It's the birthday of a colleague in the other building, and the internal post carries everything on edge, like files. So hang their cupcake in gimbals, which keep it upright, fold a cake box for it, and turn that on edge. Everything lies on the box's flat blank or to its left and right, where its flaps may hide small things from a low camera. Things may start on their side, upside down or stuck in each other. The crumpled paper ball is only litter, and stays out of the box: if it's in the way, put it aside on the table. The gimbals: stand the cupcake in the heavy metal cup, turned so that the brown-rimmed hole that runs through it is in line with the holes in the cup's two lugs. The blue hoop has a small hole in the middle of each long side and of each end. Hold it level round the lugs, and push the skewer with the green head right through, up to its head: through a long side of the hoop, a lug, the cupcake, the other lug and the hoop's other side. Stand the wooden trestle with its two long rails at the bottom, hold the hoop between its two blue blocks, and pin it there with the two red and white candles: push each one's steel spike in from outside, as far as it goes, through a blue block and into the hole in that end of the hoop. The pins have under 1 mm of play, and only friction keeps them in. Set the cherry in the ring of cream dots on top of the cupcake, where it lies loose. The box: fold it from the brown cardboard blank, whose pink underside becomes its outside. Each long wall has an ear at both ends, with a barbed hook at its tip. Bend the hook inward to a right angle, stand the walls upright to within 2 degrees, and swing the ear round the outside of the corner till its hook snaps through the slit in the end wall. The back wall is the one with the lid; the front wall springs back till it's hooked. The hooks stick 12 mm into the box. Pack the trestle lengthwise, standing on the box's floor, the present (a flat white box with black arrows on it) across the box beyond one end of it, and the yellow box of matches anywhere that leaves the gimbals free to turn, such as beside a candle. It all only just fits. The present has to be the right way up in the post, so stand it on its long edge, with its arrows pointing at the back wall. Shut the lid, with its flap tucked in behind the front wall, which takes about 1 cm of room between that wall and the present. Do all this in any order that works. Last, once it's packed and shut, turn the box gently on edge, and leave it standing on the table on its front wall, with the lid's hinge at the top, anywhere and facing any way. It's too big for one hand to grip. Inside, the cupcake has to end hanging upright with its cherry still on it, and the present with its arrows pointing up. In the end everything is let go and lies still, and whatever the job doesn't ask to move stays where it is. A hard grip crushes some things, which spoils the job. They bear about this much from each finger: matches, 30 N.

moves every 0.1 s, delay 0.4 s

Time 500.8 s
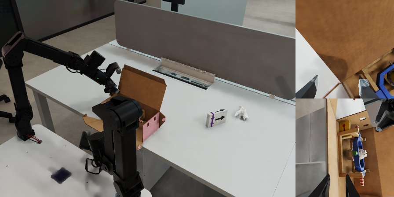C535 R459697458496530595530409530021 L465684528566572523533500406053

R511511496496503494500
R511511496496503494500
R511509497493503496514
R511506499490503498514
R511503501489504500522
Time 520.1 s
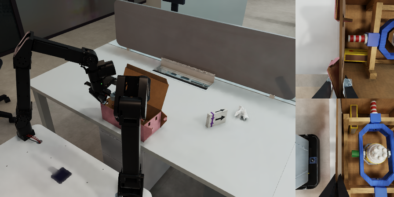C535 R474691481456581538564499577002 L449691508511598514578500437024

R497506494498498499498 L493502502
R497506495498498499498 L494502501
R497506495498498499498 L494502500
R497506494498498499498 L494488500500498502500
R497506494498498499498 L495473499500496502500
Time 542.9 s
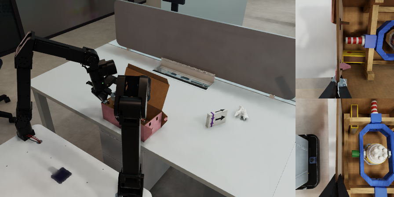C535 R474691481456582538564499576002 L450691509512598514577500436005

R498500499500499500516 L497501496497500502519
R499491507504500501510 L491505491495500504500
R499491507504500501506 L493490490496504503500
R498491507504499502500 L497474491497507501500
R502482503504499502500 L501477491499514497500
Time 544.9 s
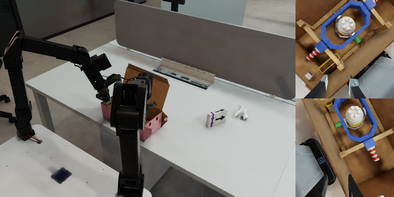C535 R483685473474587541591508541027 L458684501538592498513493401030

R504493500498521502506 L508501488500523494500
R505491501499522502500 L508501487500524493500
R505490501499522502500 L508499487500524493500
R505491501499522503500 L508499487499523493500
R504492500498522503505 L507500487499523493495
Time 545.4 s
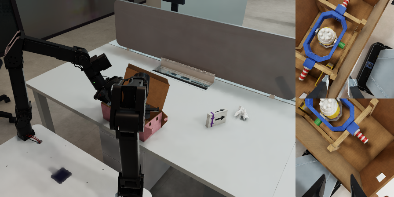C535 R487685471487591540599512506032 L461684497544588485479494402027

R505493500498522502505 L506500487499523493495
R505494500498522502500 L503500490499516496500
R505494500498522502500 L501499493498508498500
R505494499497522502500 L499499495497503499500
R505494499497521502500 L500499495497502499500
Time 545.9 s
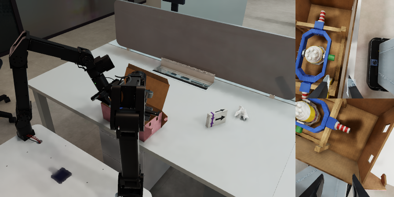C535 R490685469499593536595512471037 L464684492545584471448499415025

R505495499498522502506 L500499495497502500500
R505495499498522502506 L500499495498502500500
R505495499498522502506 L500500496
R505495498497522502500 L500500497
R505495498497522502500
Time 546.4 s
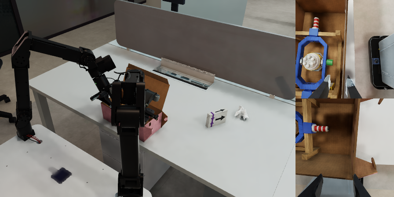C535 R493684467510596525577508437041 L465684491545583466438502422023

R506495498497522502500
R504495499499514501500
R504496499499514501500
R504495499498518501500
R504496500499513500500
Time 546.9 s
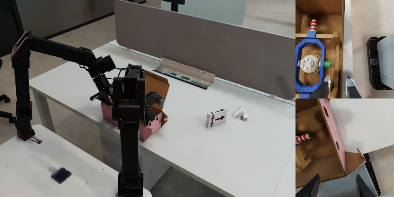C535 R496684465514598512551503414048 L465684490544582464437501423023

R501496501501506500500
R500495503
R500495504
R500495504
R499495504
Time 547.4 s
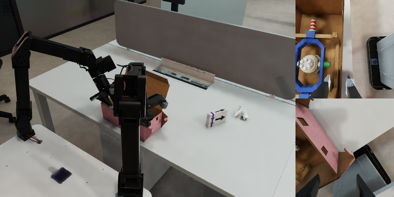C535 R498684463515599503531499405048 L465684490544582464436500423023

R499497503
R499498502
R499498502
R500498501
hold
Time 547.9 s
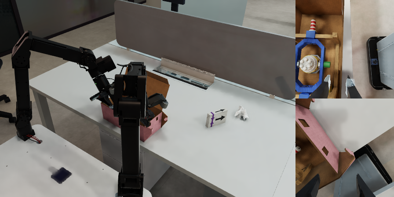C535 R498684464516599504529499404048 L465684489544582464436500423023

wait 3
L502505498
L505510496500500499500
L506514495501501498500
L506513496
L505508498
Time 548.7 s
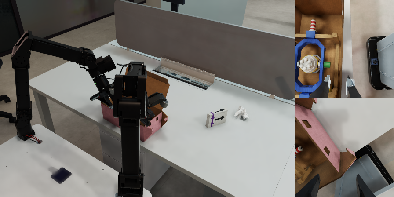C535 R498683464516599505529500404048 L465684489544582464436500423023

L504507498
L504508499
L503509499502499500500
L503508499
L502505501
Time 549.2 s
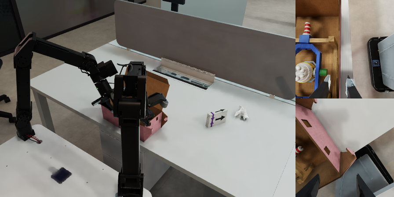C535 R498683464515599505529500404048 L467689487545582463435502424023

L501503502
L500502503501499500478
L500502503501499500478
L500502503501499500491
L499503501
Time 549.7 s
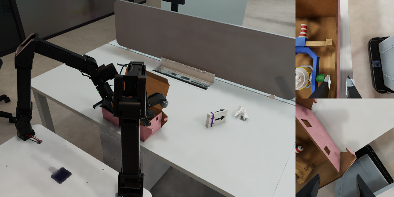C535 R498683464515599505529501404048 L469691485545582464434503425023

L499502501
L499502501
L499502501
L499502501
L500504503499500502498
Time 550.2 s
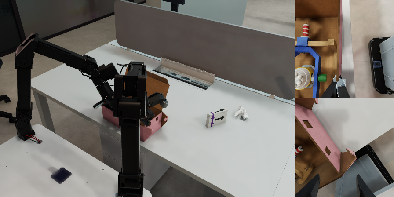C535 R498683464515599505529501404048 L469691486546582464435503424003

L501505504496500504498
L501505503497500504498
L500505501
L499505501
L499505501
L499505501
L499505501
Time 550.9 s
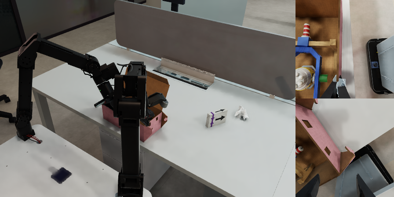C535 R498683464515599505529501404048 L470691486544581461435499424003

L499505501
L499505501
L499505502
L499505501
L499505501
L499505501
L499505501
R501507501 L499505501
R501514501 L499505501
R502517501501501500500 L499505501
R502515502 L499505501
R502512502 L499505501
R503507503501494500487 L499505501
R505505504500488500487 L499505501
R504502504500485499488 L499505501
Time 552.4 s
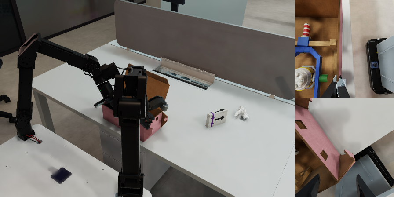C535 R498688464515599506529501404048 L470691486544581461435499424003

R502501504500484499494 L499505501
R502500505501484499492 L499505501
R502499507502485499494 L499505501
R502499509502485499492 L499505501
R501499509503485500494 L498505501
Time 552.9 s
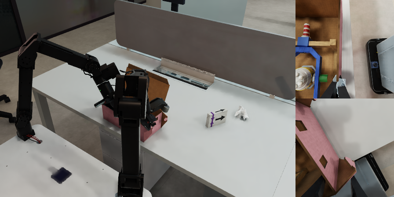C535 R499690464514599507541501409033 L470691486544581461435499424003

R500499509503484500491 L498504501
R500499509503484500493 L498504501
R500499508502484500490 L498505501
R500499507502485499492 L498505501
R499500507502490499492 L498504501
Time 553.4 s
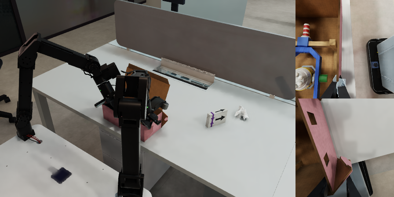C535 R500690464513599510561500420022 L470691487544581462435500424003

R499500507502496499494 L498505501
R500499506501499499489 L497505501
R502499505501500499491 L497504501
R502500503501500499495 L497504500
R502500503501500499495 L497505500
